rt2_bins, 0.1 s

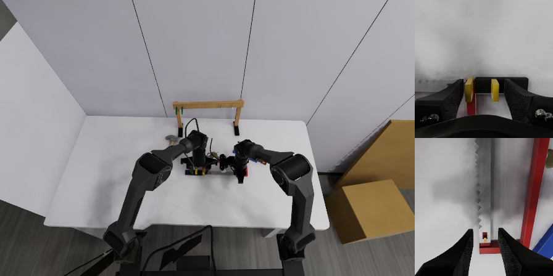R 311 -139 31, 1 0 -100, 100 -6 1, 33. L 318 42 28, -22 2 -98, 5 100 1, 57. Camera -120 3 1015, 53 0 -85, -1 -100 -1

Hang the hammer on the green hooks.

0 129 115 131 127 128 114 167 129 131 139 126 124 128 106
